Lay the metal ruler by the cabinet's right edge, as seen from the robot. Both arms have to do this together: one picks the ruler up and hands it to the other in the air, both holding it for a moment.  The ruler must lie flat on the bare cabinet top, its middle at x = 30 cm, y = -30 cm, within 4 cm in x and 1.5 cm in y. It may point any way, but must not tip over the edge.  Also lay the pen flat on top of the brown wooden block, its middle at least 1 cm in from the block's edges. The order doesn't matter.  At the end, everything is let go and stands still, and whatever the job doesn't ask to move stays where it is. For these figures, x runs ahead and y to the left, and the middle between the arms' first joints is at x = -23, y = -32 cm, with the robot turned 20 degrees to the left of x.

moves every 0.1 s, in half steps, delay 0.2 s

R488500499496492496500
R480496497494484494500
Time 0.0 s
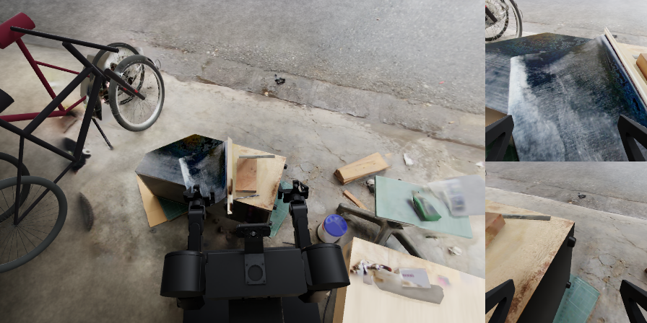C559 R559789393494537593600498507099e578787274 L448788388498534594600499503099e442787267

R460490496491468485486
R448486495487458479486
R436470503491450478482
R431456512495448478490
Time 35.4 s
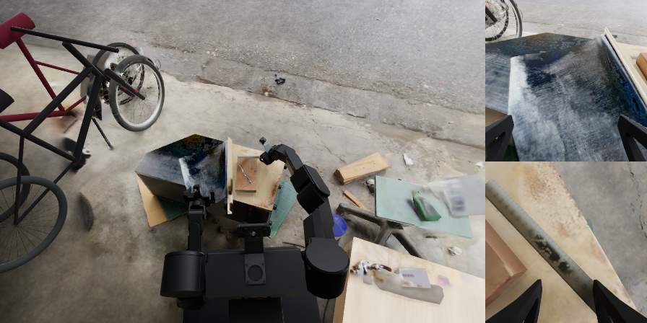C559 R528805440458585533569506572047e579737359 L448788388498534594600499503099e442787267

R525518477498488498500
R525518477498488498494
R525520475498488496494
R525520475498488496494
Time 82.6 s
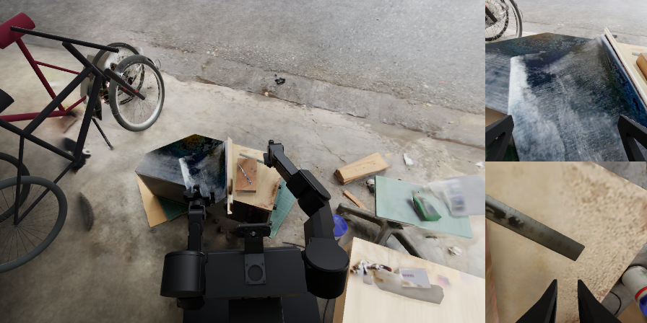C559 R537797426498600508599501515018e581741356 L448788388498534594600499503099e442787267

R504500508514470509506
R500506502512470509507
R498510498510470509500e528490495
R500514498510470509505e526488495
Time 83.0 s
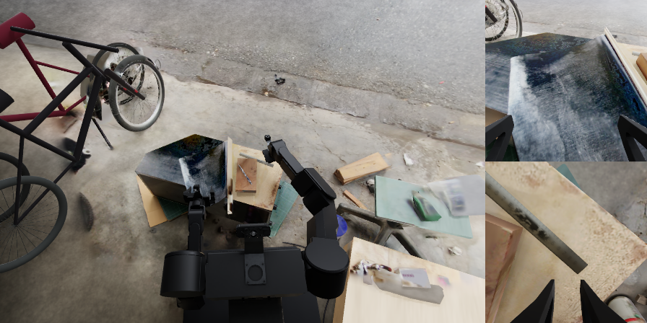C559 R536794430488598518592504539025e585738356 L448788388498534594600499503099e442787267

R510512501512468503500
R506502508514470507505
R503504510512472507500
R509506513512472505505
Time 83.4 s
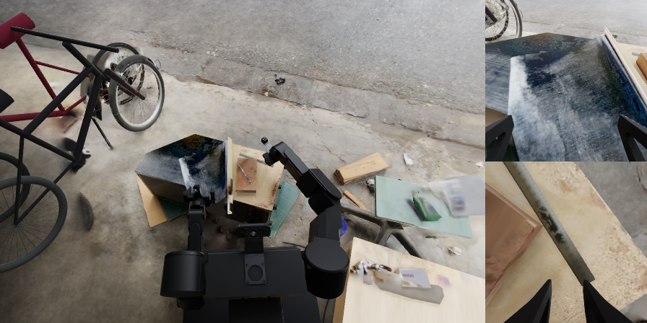C559 R532795429475594523578506562030e589737355 L448788388498534594600499503099e442787267

R513500515512472505500
R517494521514474503506
R517490527516474505500
R515492523514474505505
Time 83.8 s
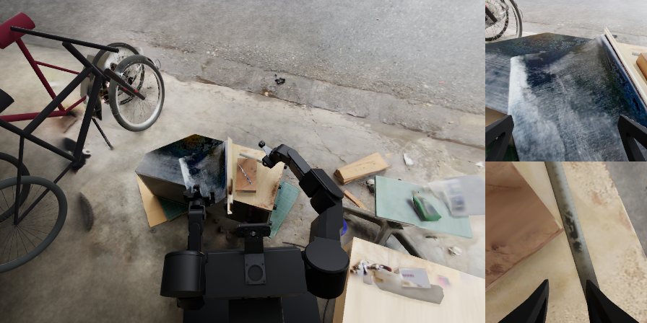C559 R530797429463590523561505579036e590735356 L448788388498534594600499503099e442787267

R515496523514474503500
R513494519508486500500
R513492519
R497488512
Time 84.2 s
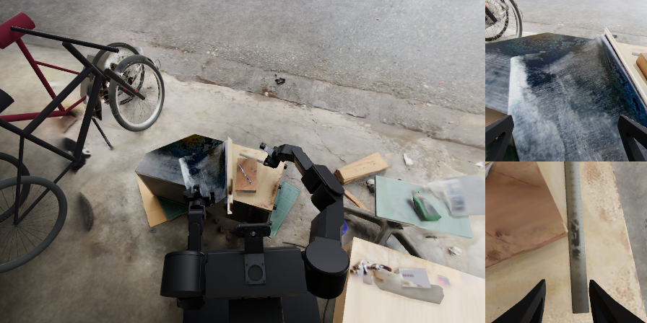C559 R533798431455586522545500589040e590732358 L448788388498534594600499503099e442787267

R493488510
R491486510
R491486510
R493488510
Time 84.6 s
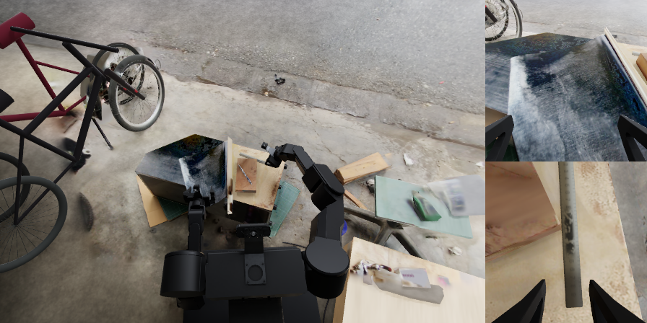C559 R533797431455587523545500589040e590731358 L448788388498534594600499503099e442787267

R498494506
hold
hold
hold
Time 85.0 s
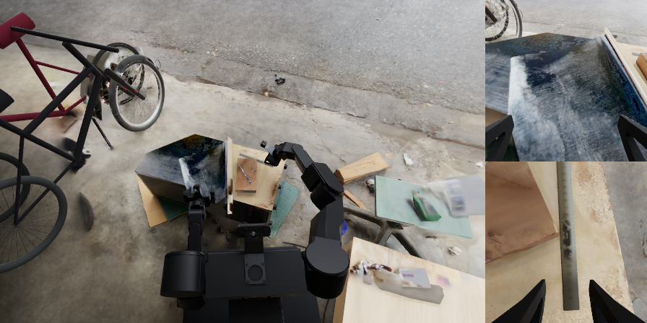C559 R532796432455586523545499589040e589730359 L448788388498534594600499503099e442787267

R504514498
R508526496500496500500
R508536494
R506538496
R500532496
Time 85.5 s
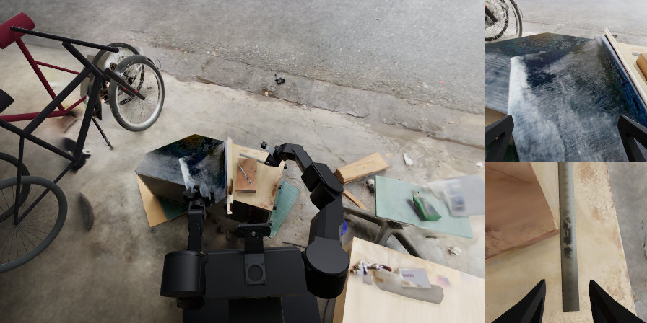C559 R533800432455586523544499590040e588730359 L448788388498534594600499503099e442787267

R500530494
R502528494
R502528494
R502528494
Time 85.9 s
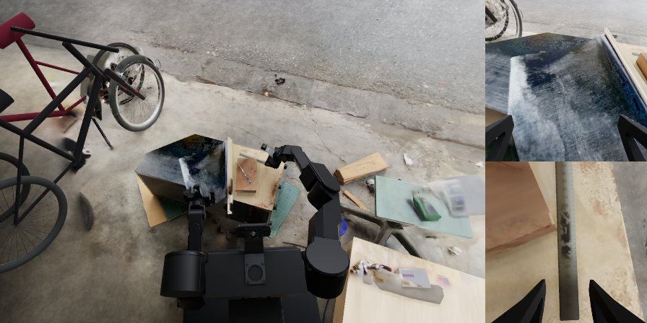C559 R533804432454586523544499590040e585731360 L448788388498534594600499503099e442787267

R502526492
R502524492
R502524492
R500520492
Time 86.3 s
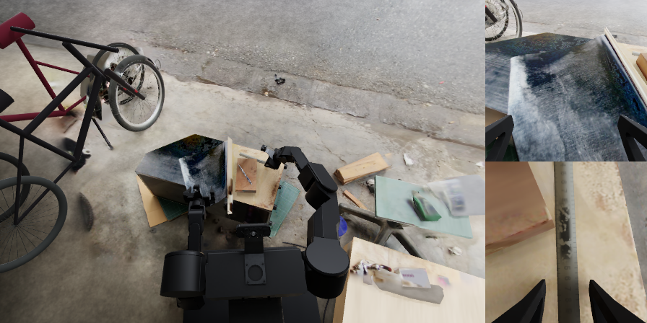C559 R533806433455586523544499590040e583731360 L448788388498534594600499503099e442787267

R499520490
R499518490
R499518490
R499518490
